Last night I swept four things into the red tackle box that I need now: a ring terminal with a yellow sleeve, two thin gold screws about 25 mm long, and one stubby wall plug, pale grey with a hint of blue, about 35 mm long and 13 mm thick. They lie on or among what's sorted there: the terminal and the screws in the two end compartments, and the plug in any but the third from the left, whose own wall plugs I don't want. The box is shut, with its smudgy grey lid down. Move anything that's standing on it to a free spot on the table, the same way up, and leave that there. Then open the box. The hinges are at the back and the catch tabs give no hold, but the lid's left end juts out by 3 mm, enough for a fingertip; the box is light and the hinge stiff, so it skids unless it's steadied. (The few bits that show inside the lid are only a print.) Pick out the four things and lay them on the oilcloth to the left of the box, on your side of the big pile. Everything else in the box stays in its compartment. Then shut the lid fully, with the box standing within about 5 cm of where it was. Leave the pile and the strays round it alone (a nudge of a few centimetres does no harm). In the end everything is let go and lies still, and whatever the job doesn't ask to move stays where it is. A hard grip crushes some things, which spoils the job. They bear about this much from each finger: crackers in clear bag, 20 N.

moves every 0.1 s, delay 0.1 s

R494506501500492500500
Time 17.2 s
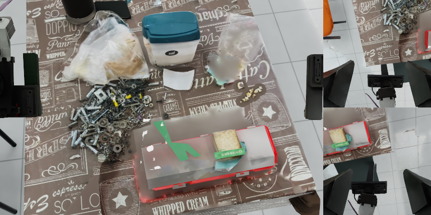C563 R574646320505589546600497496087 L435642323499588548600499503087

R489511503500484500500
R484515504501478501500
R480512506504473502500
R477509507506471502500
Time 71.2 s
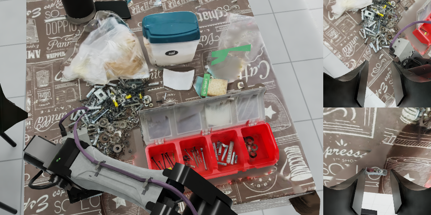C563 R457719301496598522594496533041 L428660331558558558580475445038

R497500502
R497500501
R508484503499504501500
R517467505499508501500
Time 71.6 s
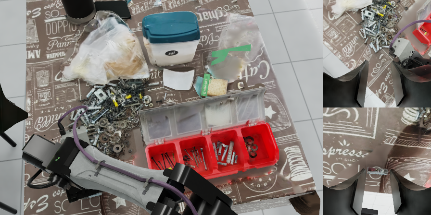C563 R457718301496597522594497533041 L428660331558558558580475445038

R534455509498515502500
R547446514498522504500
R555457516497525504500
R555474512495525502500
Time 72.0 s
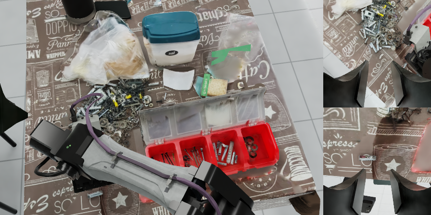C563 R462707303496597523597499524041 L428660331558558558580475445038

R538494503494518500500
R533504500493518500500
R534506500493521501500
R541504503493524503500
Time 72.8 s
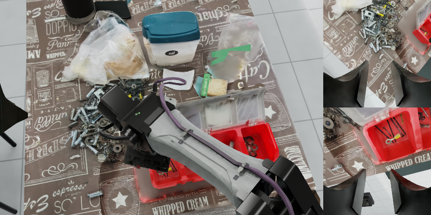C563 R492699311504598518597500477041 L428660331558558558580475445038

R522505502496516507500
R526503507497519507500
R527502509497520508500
R521503506497517507500
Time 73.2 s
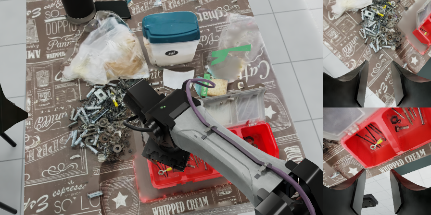C563 R501699313506599515592501460041 L428660331558558558580475445038

R525502508497519507500
R526503507497520508500
R521504504497516507500
R526503507498518507500
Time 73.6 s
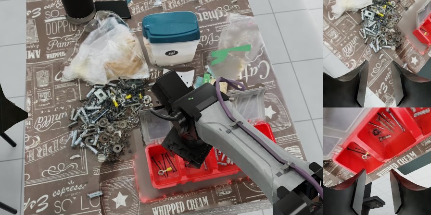C563 R511699316506599512582502443041 L428660331558558558580475445038

R527502508498519508500
R521503505498516507500
R526503507498519507500
R527504507497520507500
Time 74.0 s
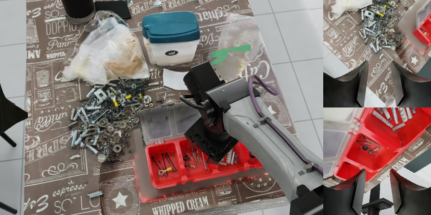C563 R522698320506599510570503429041 L428660331558558558580475445038

R520505504497516507500
R522505505497518507500
R520504502497520507500
R527505504497519507500
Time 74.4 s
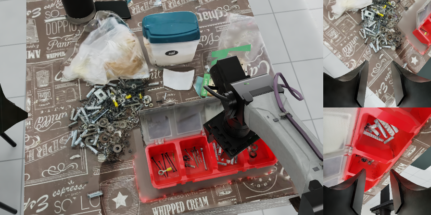C563 R530699323505600508556503417041 L428660331558558558580475445038

R535506506497519507500
R535508506497515506500
R524508502498510506500
R518509501498507506500
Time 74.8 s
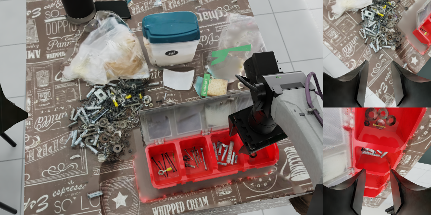C563 R543699326505600506537504407041 L428660331558558558580475445038

R514510501498506506500
R514510503498506506500
R512511503498505506500
R509511503498503505500
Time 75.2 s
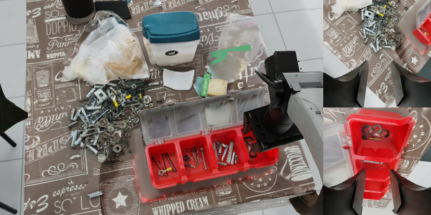C563 R550699327504600505529504404041 L428660331558558558580475445038

R506512503498502505500
R504512503498502505500
R504513503498502505500
R504513504498502505500
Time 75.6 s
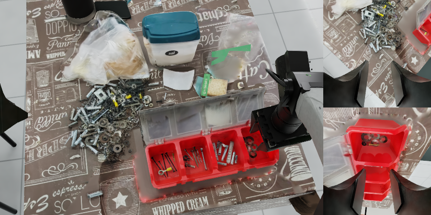C563 R553699328504600505525504403041 L428660331558558558580475445038

R505513505498502505500
R502513505498501505500
R499512505498500505500
R496511504499499505500
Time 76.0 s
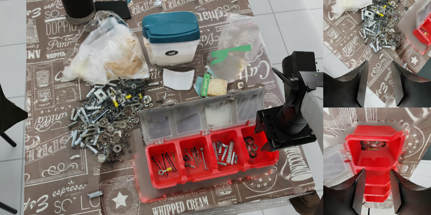C563 R556700328504600504521503402041 L428660331558558558580475445038

R496509505499499505500
R496509505499499505500
R496509505499499505500
R497508504500499504500
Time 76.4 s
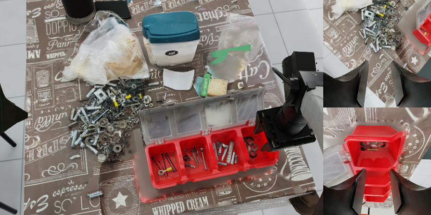C563 R556701328502600502521502402041 L428660331558558558580475445038

R498504504501499503500
R499501502
hold
R500502498
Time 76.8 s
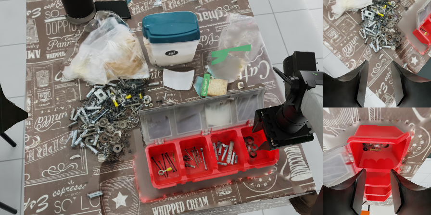C563 R555702329499600503522504402041 L428660331558558558580475445038

R500502498
R500502498
R500502497
R500502498
R500502498
R500502498
R500501498
R500501498
R500501498
R500501498
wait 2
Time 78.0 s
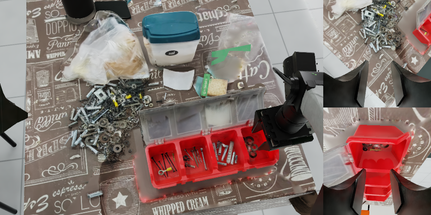C563 R555702329499600503522503403041 L428660331558558558580475445038

hold
R497504504500500500492
R494509508500500499492
R494517510501500499494
R495522511
R496517509503501499500
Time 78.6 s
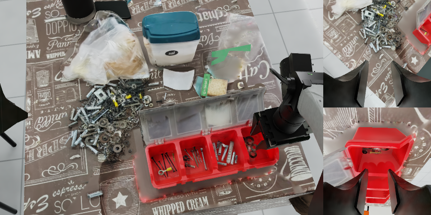C563 R554706330498600501523502403033 L428660331558558558580476445038

R495516508503501499500
R494514509503501499500
R493514508
R494511507
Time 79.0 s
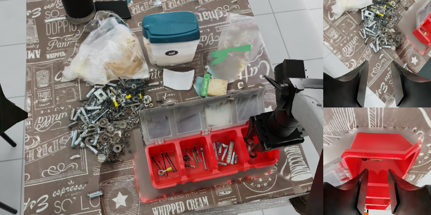C563 R553711330498600501523502403033 L428660331558558558580476445038

R495509506
R496507505
R496508504501501499500
R496509503
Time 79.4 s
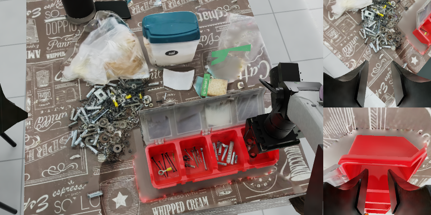C563 R552714330498600502523502403033 L428660331558558558580476445038

R496506503
R497502501500501499500
R498501502
R498503502
